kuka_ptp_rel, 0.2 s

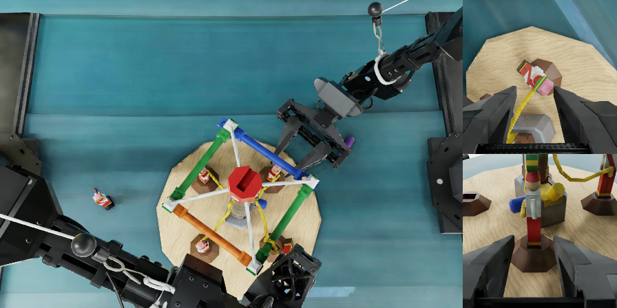R joints -37 34 41 -86 -80 16, 31 -89 44, -71 69 -15, 70 71 -1, 33. L joints -25 37 -28 23 70 8, -170 -79 112, 25 -34 -91, -71 57 -41, 31. Camera -160 12 775, 28 -1 -96, 0 -100 1

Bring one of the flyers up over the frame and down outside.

R: PTP_REL {A1 2.14, A2 0.32, A3 -0.32, A4 1.70, A5 0.62, A6 -0.06}
R: GRIP(34.3)
L: PTP_REL {A1 -0.24, A2 0.06, A3 -0.48, A4 0.14, A5 0.57, A6 -0.03}
L: GRIP(34.4)
